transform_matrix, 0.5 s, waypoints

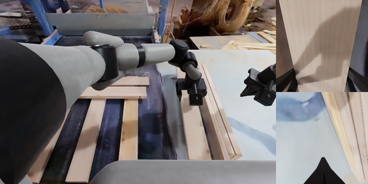R 436 -354 117, 18 20 -96, 49 83 27, 0. L 465 -161 56, -2 -10 -99, 11 99 -10, 66. Base. Camera 64 60 505, 70 0 -71, 0 -100 0
right matrix: -0.852 0.492 0.182 0.436 0.522 0.828 0.204 -0.354 -0.051 0.268 -0.962 0.117; gripper: 0.000
left matrix: -0.994 0.109 -0.020 0.465 0.111 0.989 -0.103 -0.161 0.009 -0.105 -0.994 0.056; gripper: 0.066
base: 0.000 0.000 0.000

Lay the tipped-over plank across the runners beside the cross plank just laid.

right matrix: -0.851 0.492 0.182 0.436 0.522 0.828 0.203 -0.354 -0.051 0.268 -0.962 0.118
left matrix: -0.996 0.087 -0.011 0.474 0.088 0.993 -0.076 -0.133 0.004 -0.076 -0.997 0.075; gripper: 0.025
